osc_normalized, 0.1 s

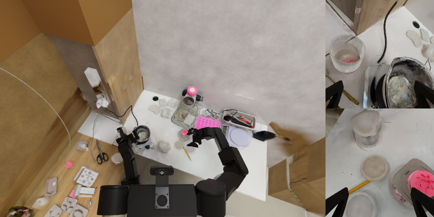R 438 -200 83, 5 70 -71, 100 -9 -2, 87. L 451 221 148, 79 0 -61, 28 -88 37, 99. Camera -99 7 1268, 57 -2 -82, -2 -100 1

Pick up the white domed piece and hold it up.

[-0.089, -0.073, -0.053, 0.096, -0.019, 0.078, -0.83, 0.000, 0.000, 0.000, 0.000, 0.000, 0.000, -0.98]
